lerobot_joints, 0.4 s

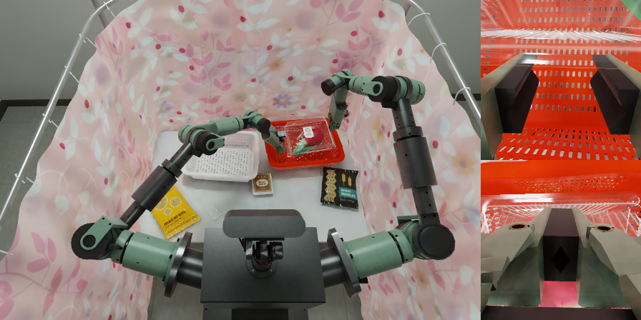R joints 19 79 -61 -57 -32 -55 -64, 629 -361 191, 5 -9 -99, -99 -10 -4, 0. L joints -16 111 -130 39 12 35 38, 599 -144 94, 15 -50 -85, -98 -16 -8, 37. Camera -183 29 1303, 50 2 -87, 0 -100 -3
{"right_j1.pos": 18.5, "right_j2.pos": 79.1, "right_j3.pos": -61.0, "right_j4.pos": -56.7, "right_j5.pos": -32.0, "right_j6.pos": -54.8, "right_j7.pos": -63.7, "right_grip.pos": 0, "left_j1.pos": -16.1, "left_j2.pos": 111.2, "left_j3.pos": -130.1, "left_j4.pos": 38.6, "left_j5.pos": 11.9, "left_j6.pos": 35.1, "left_j7.pos": 37.6, "left_grip.pos": 49}

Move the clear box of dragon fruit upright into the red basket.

{"right_j1.pos": 13.5, "right_j2.pos": 81.1, "right_j3.pos": -61.9, "right_j4.pos": -56.5, "right_j5.pos": -33.2, "right_j6.pos": -49.3, "right_j7.pos": -61.4, "right_grip.pos": 0, "left_j1.pos": -8.4, "left_j2.pos": 114.7, "left_j3.pos": -129.0, "left_j4.pos": 29.1, "left_j5.pos": 14.8, "left_j6.pos": 36.2, "left_j7.pos": 37.1, "left_grip.pos": 49}
